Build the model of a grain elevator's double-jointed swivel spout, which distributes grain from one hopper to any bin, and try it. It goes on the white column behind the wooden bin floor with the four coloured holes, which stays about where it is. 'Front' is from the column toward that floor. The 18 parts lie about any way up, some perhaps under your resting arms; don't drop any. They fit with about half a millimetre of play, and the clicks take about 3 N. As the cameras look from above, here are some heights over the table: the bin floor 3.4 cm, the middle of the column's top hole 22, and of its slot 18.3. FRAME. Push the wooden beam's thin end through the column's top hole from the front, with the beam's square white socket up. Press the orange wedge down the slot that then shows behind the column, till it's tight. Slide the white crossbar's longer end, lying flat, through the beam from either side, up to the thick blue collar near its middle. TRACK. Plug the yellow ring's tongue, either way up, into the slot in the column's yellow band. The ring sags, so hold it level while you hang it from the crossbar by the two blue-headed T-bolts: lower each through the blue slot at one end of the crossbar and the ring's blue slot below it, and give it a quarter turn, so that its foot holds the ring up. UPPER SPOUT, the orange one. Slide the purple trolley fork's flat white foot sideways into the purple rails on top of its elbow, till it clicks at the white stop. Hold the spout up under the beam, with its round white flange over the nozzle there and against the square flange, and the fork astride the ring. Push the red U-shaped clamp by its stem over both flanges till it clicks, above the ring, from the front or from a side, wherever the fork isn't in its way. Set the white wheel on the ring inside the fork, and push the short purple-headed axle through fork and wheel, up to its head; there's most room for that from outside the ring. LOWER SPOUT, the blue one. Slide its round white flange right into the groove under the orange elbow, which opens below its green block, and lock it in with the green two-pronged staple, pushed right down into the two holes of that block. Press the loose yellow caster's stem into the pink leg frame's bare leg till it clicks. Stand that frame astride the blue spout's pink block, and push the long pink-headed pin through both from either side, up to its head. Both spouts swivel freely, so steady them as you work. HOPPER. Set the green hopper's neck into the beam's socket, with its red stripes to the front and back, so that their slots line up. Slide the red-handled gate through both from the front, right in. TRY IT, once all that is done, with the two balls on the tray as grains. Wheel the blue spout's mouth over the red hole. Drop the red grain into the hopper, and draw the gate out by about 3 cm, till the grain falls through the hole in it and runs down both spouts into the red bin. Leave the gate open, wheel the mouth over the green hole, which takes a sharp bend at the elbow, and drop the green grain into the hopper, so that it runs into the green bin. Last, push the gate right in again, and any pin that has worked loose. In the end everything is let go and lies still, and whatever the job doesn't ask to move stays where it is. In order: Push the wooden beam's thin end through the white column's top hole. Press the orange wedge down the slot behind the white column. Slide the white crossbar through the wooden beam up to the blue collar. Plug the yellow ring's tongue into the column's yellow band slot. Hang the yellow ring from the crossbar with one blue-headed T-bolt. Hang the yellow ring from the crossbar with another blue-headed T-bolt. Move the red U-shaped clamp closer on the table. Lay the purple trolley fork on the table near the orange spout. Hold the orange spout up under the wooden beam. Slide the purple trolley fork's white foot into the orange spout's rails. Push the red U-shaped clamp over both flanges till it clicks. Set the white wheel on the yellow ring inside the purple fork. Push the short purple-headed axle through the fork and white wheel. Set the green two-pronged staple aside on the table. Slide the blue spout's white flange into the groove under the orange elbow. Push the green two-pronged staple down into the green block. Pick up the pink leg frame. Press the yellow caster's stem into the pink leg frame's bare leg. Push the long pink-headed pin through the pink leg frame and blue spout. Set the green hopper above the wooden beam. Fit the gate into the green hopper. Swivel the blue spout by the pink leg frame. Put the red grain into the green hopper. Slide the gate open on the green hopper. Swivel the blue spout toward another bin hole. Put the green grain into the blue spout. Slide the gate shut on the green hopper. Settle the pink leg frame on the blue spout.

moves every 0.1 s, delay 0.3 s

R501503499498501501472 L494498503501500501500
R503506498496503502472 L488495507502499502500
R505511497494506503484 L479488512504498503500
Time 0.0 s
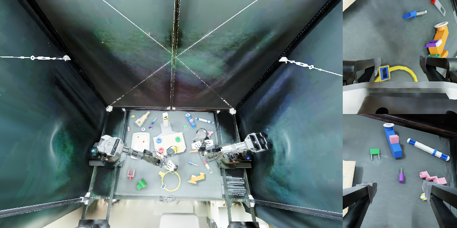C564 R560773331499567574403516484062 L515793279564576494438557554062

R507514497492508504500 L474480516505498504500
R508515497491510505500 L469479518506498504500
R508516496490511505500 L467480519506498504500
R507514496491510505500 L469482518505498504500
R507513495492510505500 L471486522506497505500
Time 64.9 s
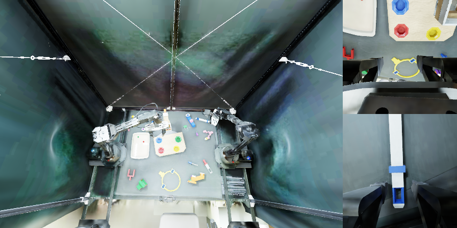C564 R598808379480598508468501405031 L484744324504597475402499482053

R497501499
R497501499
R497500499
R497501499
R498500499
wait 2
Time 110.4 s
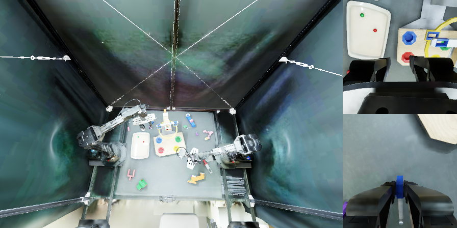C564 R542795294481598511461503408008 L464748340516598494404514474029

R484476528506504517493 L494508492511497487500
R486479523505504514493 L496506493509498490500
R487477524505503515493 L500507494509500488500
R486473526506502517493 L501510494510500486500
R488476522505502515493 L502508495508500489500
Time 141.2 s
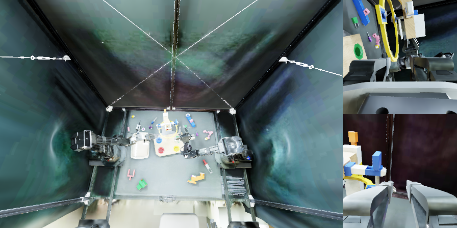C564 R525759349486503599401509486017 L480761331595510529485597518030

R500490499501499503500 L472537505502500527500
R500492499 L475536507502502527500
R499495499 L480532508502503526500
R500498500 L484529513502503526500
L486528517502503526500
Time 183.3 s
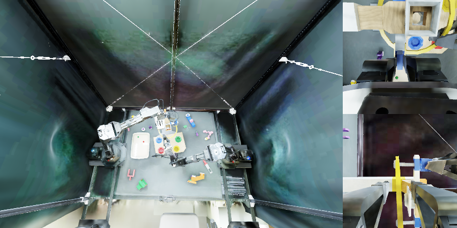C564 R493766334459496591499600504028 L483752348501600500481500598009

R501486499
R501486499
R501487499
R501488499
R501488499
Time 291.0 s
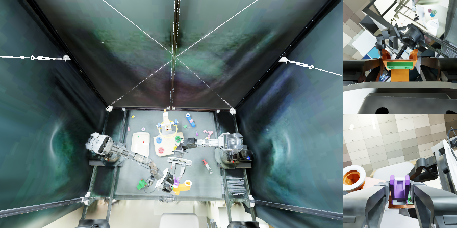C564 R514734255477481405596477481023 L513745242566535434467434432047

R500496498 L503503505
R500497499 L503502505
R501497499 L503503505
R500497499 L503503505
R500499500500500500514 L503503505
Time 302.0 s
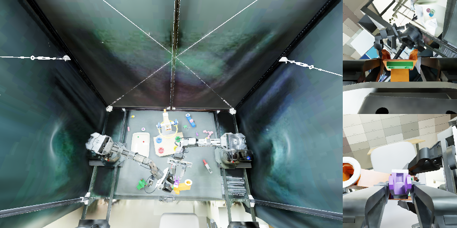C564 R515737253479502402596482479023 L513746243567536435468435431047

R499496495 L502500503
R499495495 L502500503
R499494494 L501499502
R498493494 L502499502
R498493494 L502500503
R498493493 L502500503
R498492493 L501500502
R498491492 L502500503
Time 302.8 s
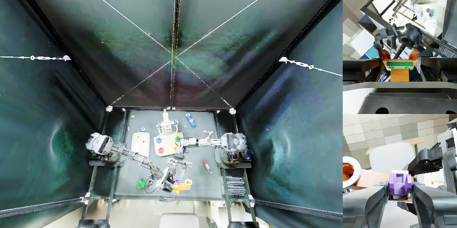C564 R515737253479502402596483479023 L513746243567536435468434431047

R498491492 L502499502
R497491491 L502499503
R497491491 L502500503
R498490491 L503499504
R497490492 L503500505
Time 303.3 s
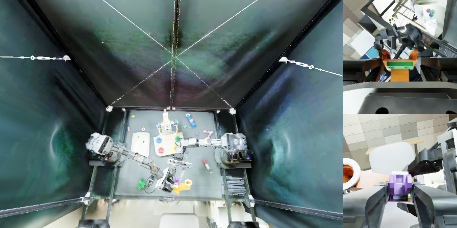C564 R514737252479503402596482478023 L513746242567536434468434432047

R497488491 L503500505
R497488491 L503500505
R498487491 L503499505
R500500500500500500490 L504500507
L503500506
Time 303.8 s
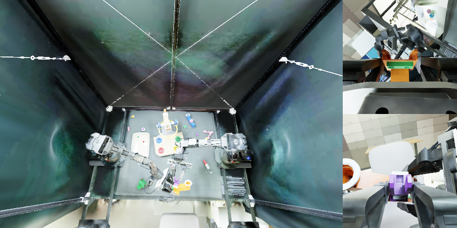C564 R514737252479504402596482478023 L513746242566536434468434432047

L504500507
L504499506
R499499498 L503500505
R500499499499501500490 L503500506
R500498498498501501490 L504499506
R501497498497501501490 L504499506
R501496498496500501490 L503500505
R501497498496500501490 L503500506
R500497498496501501490 L503500505
R500498497496501501490 L502500504
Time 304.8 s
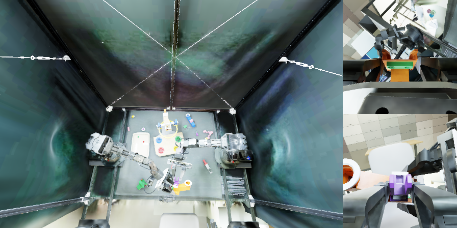C564 R514737252478502403596482478023 L513746242566536434468435432047

R499498497496501501490 L503499504
R500498497497501501490 L502499503
R499499497497500501490 L502500502
R500499496 L502499502
R499499496
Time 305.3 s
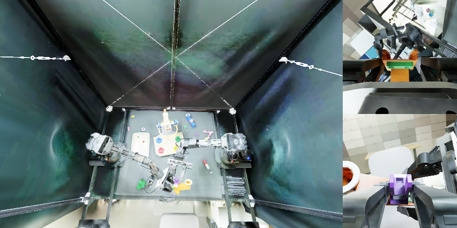C564 R514736252477498403596481477023 L513746243567536435468434432047

R499499496
R499498496 L502500502
R499498495
R499498495 L501498501
R499498496 L501500502
R499498495
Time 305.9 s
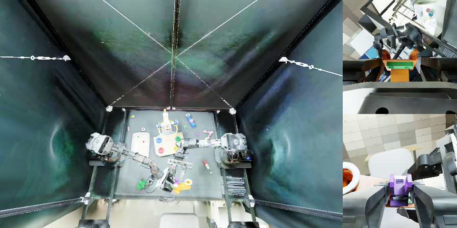C564 R514736252476496403596482477023 L514746243567536435468434431047

R499498495
R499498495
R499498496
R499498496
R499498496 L501500502
R499498497 L501500502
R499499496 L502499502
R500499497 L502499502
R500499497 L501500502
R500500498
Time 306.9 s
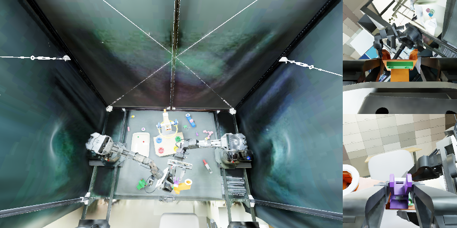C564 R514735251476495403596481477023 L514746243567536435468434431047

hold
R500500498
L501498501
hold
R500499499500500500514
R501500500500500500510
R502500500500500500507
R502502503 L497497493
R501503504 L494497489500503499490
R501502505 L494497489500503499490
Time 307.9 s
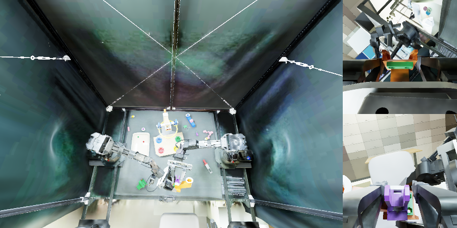C564 R514735250476494403596482478032 L515747246569536437471434430047

R501502504 L495496490500503499490
R501503504 L495498491
R502502504 L496497493
R501503504 L497498495
R501503503 L498498497
R500501503
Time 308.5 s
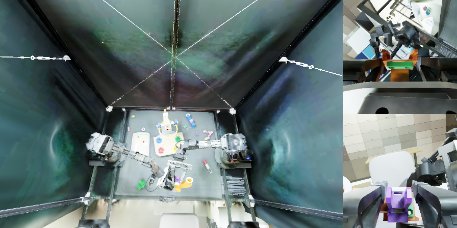C564 R514734250476494403596482478032 L515747245568536437470434431047

R500500503 L501498501
R499499503 L501497502
L501498502
L501498501
L501499501
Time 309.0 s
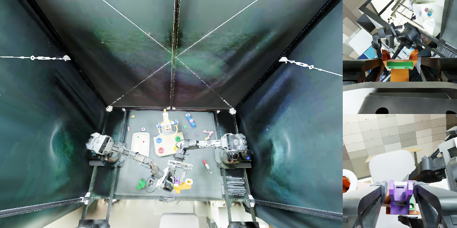C564 R514735250477495403596482478032 L514747244567536436469435431047

hold
L500498501
L500498501
hold
L500498500
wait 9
R502500506
R503501513
R506502525501501500500
R509504533502502499500
R510508527504506495500
R510511518506510491500
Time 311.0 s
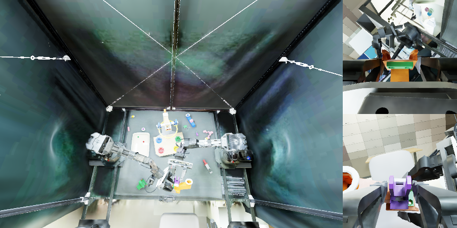C564 R515736254476495403596481477032 L514746244568536436469435431047

R511516508508513488500
R512519505508514487500
R512523507508516486500
R513525508508516486500
R515526510508517487500
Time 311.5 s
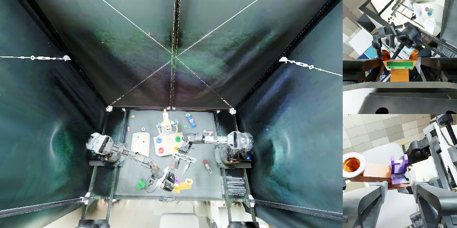C564 R519740262463505407589474463032 L514746244568536436469435431047

R516529511508517487500
R513530513508518488500
R510532512507518488500
R504532512507518489500
R501533513507518489500
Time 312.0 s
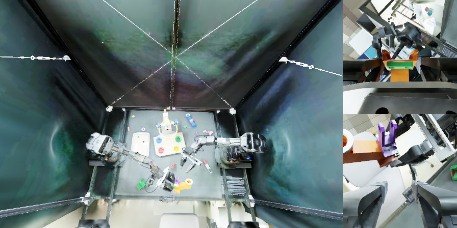C564 R526749267443525422570464438032 L514746244568536436469435431047

R495532514507519490500
R491531513507519490500
R487530512507520490500
R485530512507519491500
R482530509508519491500
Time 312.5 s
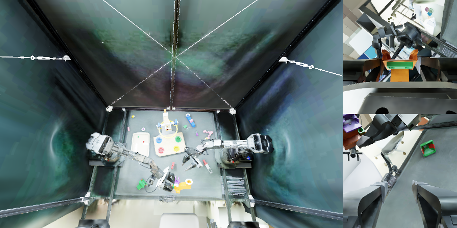C564 R527761273428542445542464417032 L514746244568536436469435431047

R480532507508519490500
R480530504510519491500
R481526502510518492500
R486524500511517492500
R489521499511515493500
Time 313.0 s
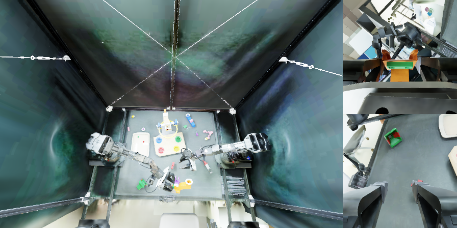C564 R520773278422557474510470405032 L514746244568536436469435431047

R492514499508511495500
R495511499507509496500
R497509498507508497500
R498509497507507497500
R498507495506505498500
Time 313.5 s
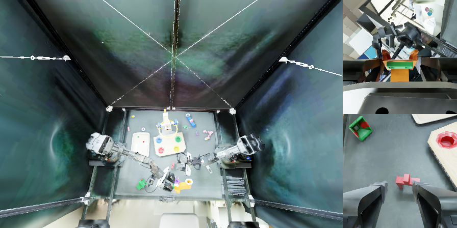C564 R517784279427569502483485403032 L514746244568536436469435431047

R497505497505504498500
R497504497505503499500
R498503497505504499500
R498503495505503499500
R497502495504503499500
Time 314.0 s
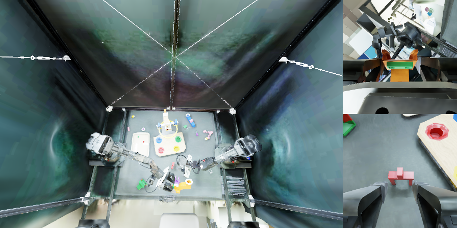C564 R519787279431572514473493404032 L514746244568536436469435431047

R496500495
R495499496
R494499496
R494498495
R494497495
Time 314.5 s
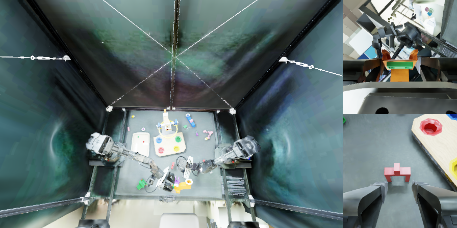C564 R520789279435573521468499405032 L514746244568536436469435431047

R495498495
R496498497
R497498498
R498499499
hold
hold
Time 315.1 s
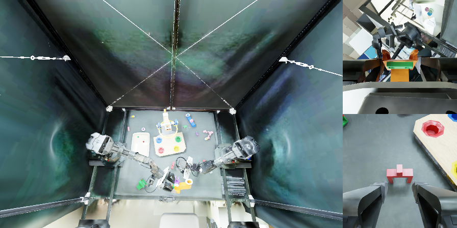C564 R519789279434572521469499405032 L514746244568536436469435431047

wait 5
R497505502500500500493
R493510504500500500493
R490512505
R489511507
R490509507
R492508506
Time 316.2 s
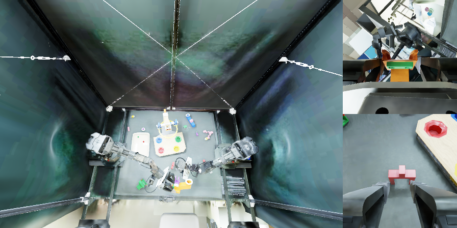C564 R517791278434572521470499405026 L514746244568536436469435431047

R493506505
R494504505
R494504505
R495504505
R495504505
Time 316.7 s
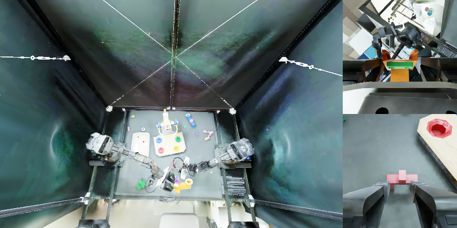C564 R514795279434572520470499405026 L514746244568536436469435431047

R496503505
R497502504
R498500504
R499499504
R499499505
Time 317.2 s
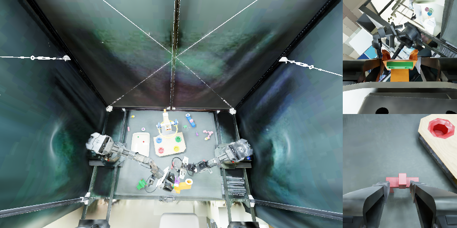C564 R512796280434572520470500405026 L514746244568536436469435431047

R500500504
R499499503
hold
hold
hold
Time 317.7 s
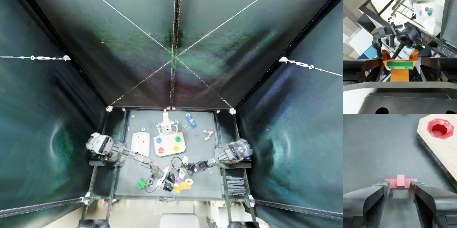C564 R512796280434572521470499405026 L514746244568536436469435431047

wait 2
R500500500500501500474
R500500500500501500474
R500500501500500500488
R501500500500500500492
R500500500500500500492
R500500500500500500492
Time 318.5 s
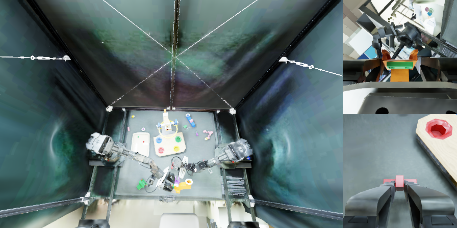C564 R512796281434572521469499405009 L514746244568536436469435431047

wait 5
R500492500
R500486500
R498474502500498501492
R497465503499496502492
R494467506499490503492
R492473509500486505492
R492478511501482506492
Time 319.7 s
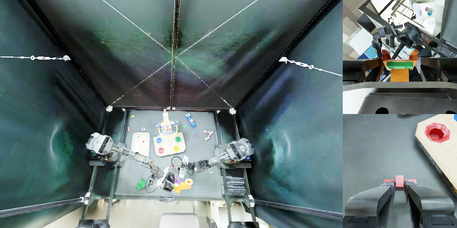C564 R512792281434572521471501404009 L514746244568536436469435431047

R496482512502480506492
R501485511503479507492
R503485510504479508492
R506484509505479508492
R508484507506479509492
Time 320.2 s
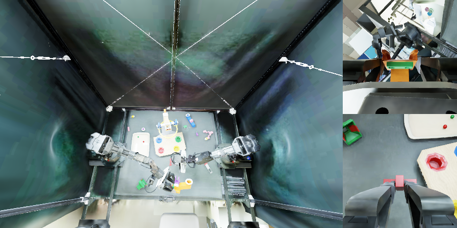C564 R508780287424565503498502400009 L514746244568536436469435431047

R509483503506480509492
R509483500505481510492
R509483496506482509492
R508484493506482509492
R507484488507481508492
